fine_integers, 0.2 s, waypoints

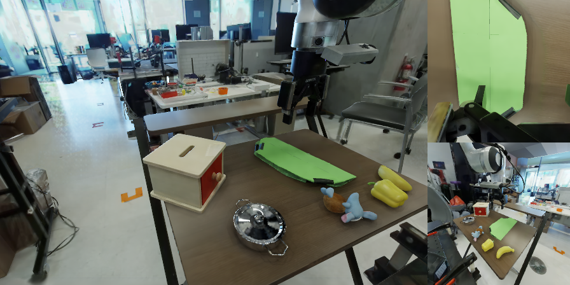R 651 77 158, 0 0 -100, -22 98 0, 89. Camera 260 455 357, 83 -31 -46, -36 -93 -3
65078,7712,15812,-3418,31191,11,8880

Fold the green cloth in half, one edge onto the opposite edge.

64889,7602,16009,-3424,31229,-36,8880
